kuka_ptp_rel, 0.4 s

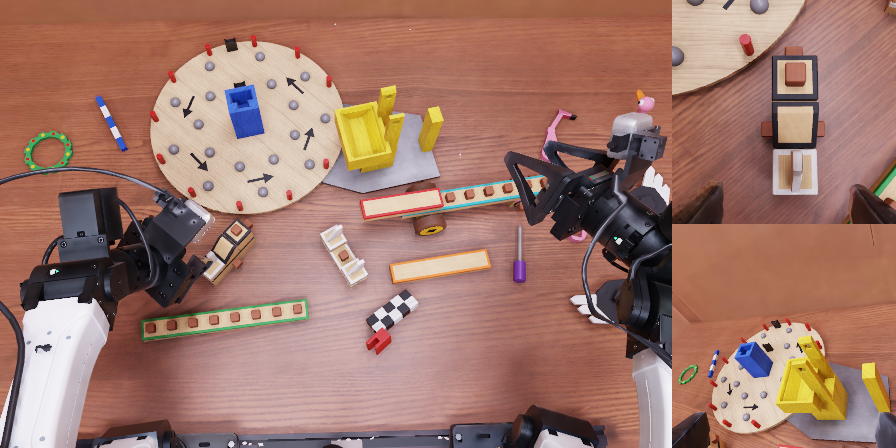R joints -17 57 50 -17 -50 9, 319 -217 318, 79 55 -27, 40 -80 -45, 69. L joints 6 71 43 -40 24 44, 273 211 126, 40 -37 -84, -68 -74 0, 53. Camera 48 24 895, 32 -2 -95, -3 -100 1

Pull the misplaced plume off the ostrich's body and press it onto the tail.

R: GRIP(70.2)
L: PTP_REL {A1 0.00, A2 0.01, A3 0.31, A4 -0.21, A5 -0.12, A6 0.00}
L: GRIP(53.0)
